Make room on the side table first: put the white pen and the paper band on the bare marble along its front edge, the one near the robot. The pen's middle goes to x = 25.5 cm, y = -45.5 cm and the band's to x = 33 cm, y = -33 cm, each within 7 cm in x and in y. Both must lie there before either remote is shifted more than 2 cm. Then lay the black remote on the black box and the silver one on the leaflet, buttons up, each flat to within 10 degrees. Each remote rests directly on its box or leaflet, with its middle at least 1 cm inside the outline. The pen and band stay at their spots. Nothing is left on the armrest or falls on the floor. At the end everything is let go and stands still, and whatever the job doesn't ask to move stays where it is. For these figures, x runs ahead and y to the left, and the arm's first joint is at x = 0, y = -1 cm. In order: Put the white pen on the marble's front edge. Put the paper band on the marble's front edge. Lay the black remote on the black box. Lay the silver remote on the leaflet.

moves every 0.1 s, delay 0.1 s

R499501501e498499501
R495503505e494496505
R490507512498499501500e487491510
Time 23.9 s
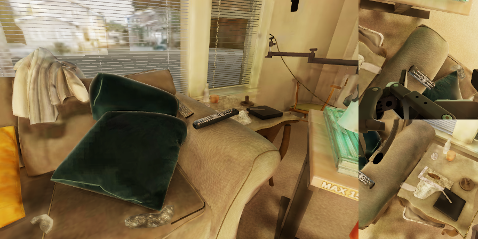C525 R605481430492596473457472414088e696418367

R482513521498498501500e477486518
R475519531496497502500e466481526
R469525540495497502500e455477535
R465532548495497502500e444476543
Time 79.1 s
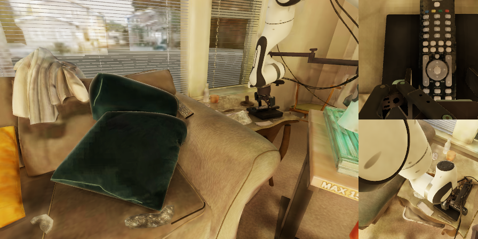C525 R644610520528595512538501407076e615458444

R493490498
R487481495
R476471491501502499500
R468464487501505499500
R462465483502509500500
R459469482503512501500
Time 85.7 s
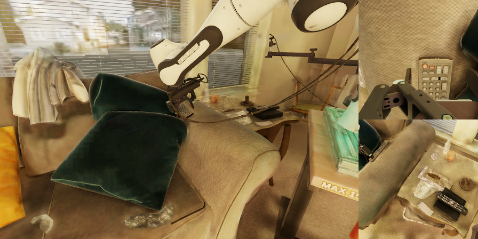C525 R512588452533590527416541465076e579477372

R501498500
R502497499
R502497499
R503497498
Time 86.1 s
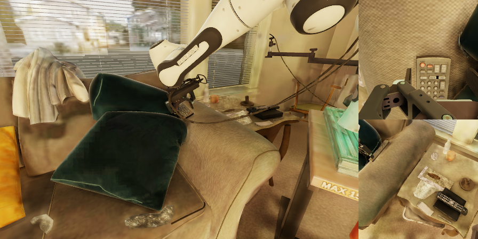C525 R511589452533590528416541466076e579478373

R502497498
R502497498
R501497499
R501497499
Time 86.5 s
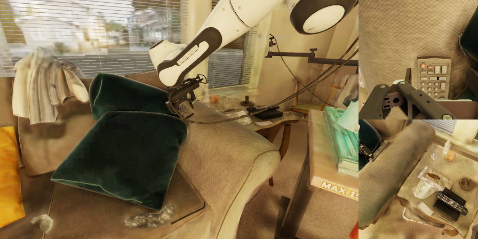C525 R512589452533590527416541466076e579477373

R501497499
R501498500
R501498500
hold
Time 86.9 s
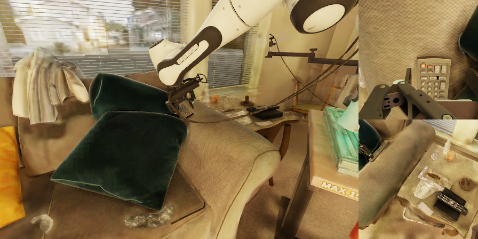C525 R511588452533590527416541466076e579477373

R502500501
R502500501
R502500501
R502502503
R502505505
R502510509
R502515513
R503520514
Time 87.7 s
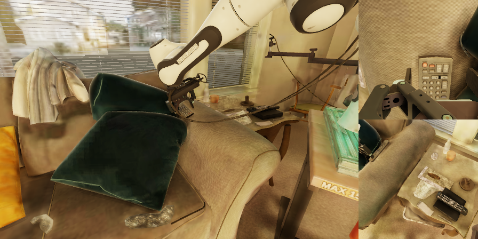C525 R512588453534590526415541467076e579477374

R502525514
R498522509500498500460
R494518506500498501460
R491513504500497502460
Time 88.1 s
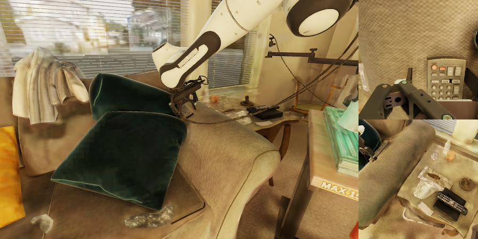C525 R516592456536590526416543468064e578479375

R490510503500497502460
R490510503500497502460
R491510503500497502460
R492509503500498502460
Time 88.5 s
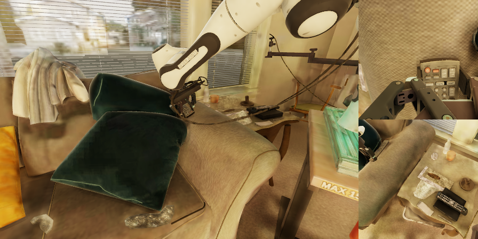C525 R515592456535590526416542467050e578480376

R494508503500498501460
R494508503
R495508503
R496508502
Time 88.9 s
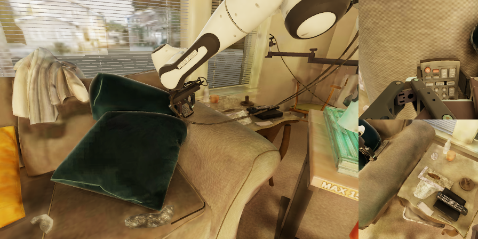C525 R514593456535590526416542467050e578480376

R497508502
R501500502
R504492502
R511479502
R518466502
R526457505501501501490
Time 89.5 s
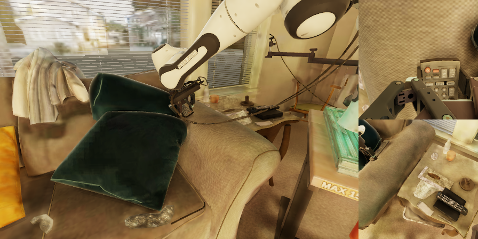C525 R514592458534590526416542465049e578478376

R532451505501504502490
R539454509500508503490
R544461513500512503490
R546472519499515504490
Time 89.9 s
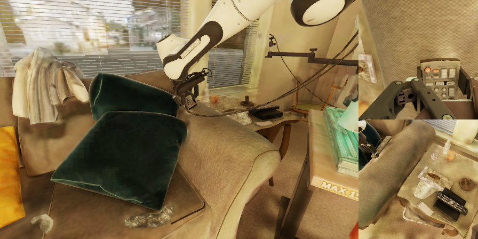C525 R520581463533590527414541470049e580472374

R545480524500517505490
R543487527500519506490
R541490528501521507490
R540491529501522507490
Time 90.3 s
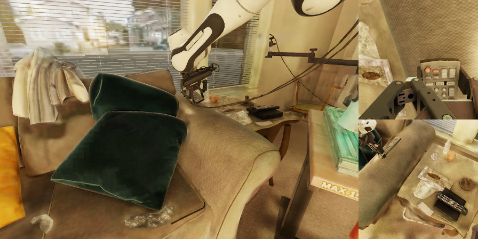C525 R531579473533592522408537484049e581468377

R538491528501522507490
R537490528501523507490
R536490528501523507490
R535490528501523507490
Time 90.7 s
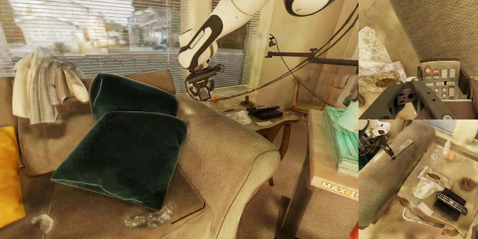C525 R541580484531594517405531502049e580467383

R534490528501523507490
R534490527501523507490
R534490527501523507490
R533490528501523507490
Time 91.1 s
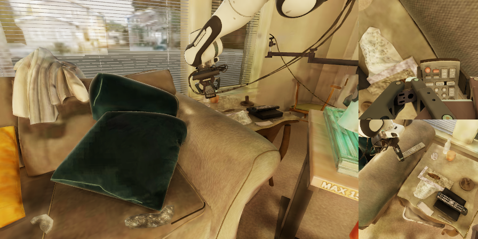C525 R550581495528595512406526521049e581467391

R533490528502523507490
R532490528502523507490
R532490528502523507490
R531491529501522507490
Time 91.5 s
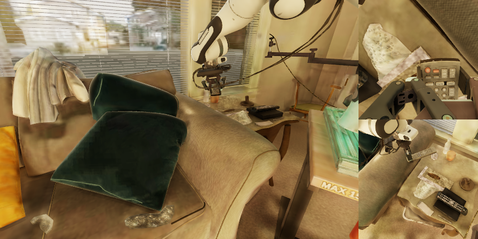C525 R560581506524597508410519540049e582467399

R530491529501522507490
R528492530501522507490
R526493530502523507490
R522499526502523507490
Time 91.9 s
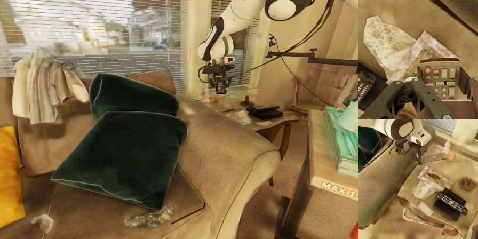C525 R569581515520598505418514555049e584468406

R519505523502523507490
R515515518501522506490
R513523515501522506490
R510532511502522505490
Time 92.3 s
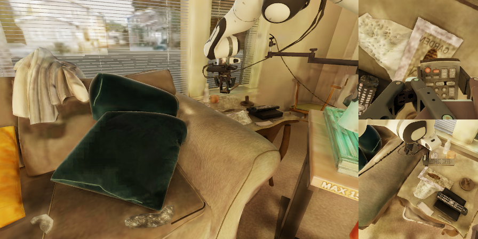C525 R577585523513599502431507572049e587470415

R508537508502522505490
R506541505502521505490
R504542504502520505490
R502528503502515503490
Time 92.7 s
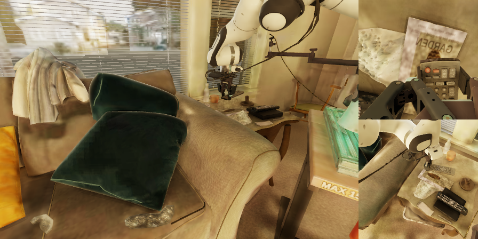C525 R580598525507600501446503584049e588476420

R501525503501511502490
R499521503501509501490
R497520503501508501490
R498514503501507501490
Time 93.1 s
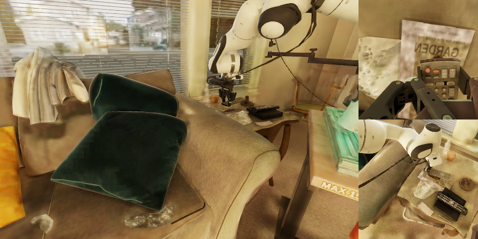C525 R581607525506600501453502588049e588481423

R498512502501505500490
R498510502501504500490
R498509502501503500490
R498508502501503500490
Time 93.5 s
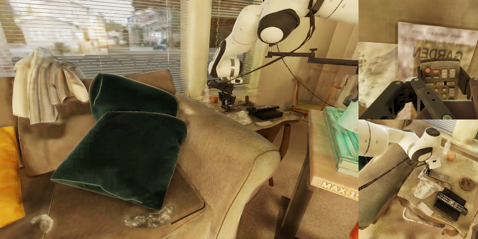C525 R581612526505600501454501589049e589484424

R498507502501503500490
R498506502501503500490
R498506502501503500490
R498505501501503500490
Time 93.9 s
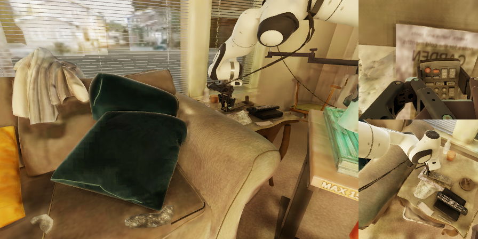C525 R580615526505600501454501589049e589487425

R499502501501503500490
R499500501501503500490
R499499501501503500490
R499498501501503500490
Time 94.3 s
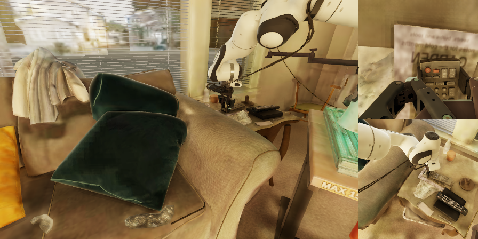C525 R580617526505600502454501589049e589488425

R499498500501503500490
R499498500
R499498500
R499498499
R500498499
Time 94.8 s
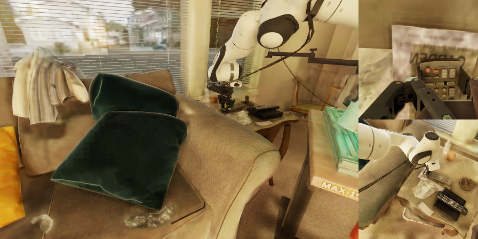C525 R580617526505600502456500590049e589488425

R500498499
R500498499
R500498499
R500498499
R500498499
R500498499
R500498499
R500498499
R500498499
R500498499
R501498499
R501498499
R502498499
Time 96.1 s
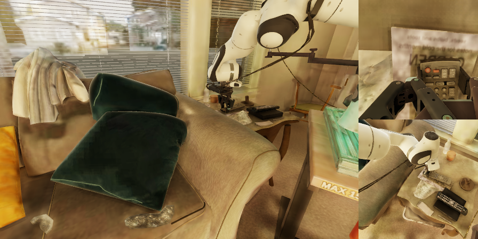C525 R580616526505600503457500590049e589488425

R502499499
R502499499
R502499499
R502499499
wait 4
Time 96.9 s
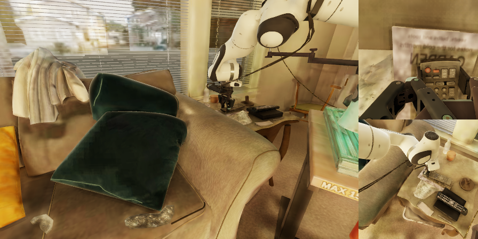C525 R580616526505600502457500590049e589488425

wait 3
R501500501500500500527
R501500501500500500527
R501500501500500500527
R500500500500500500520
